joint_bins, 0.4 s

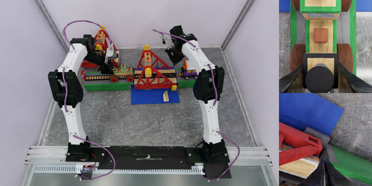R joints 15 139 134 -61 1 -14, 519 -177 100, 39 10 -91, 47 -88 10, 0. L joints -1 126 117 -76 50 85, 440 187 139, 3 -76 -64, -100 -2 -1, 31. Camera -110 4 850, 49 3 -87, 1 -100 -3

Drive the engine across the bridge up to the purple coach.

128 128 128 128 128 128 0 134 130 131 120 128 137 52
